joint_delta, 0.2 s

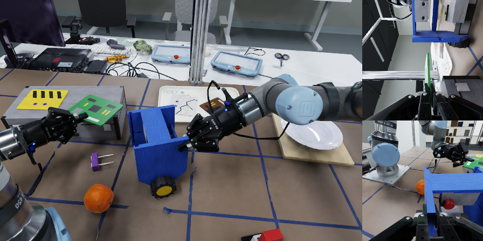R joints 96 -75 114 -103 -31 -119, 406 35 179, -31 83 -46, 94 35 -1, 13. L joints -41 -106 -128 -126 8 272, 502 343 166, 66 -75 -1, -1 1 -100, 5. Camera -30 24 642, 76 3 -65, 7 -100 4

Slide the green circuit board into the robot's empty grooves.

R500500500500500500487 L539461571459704510495
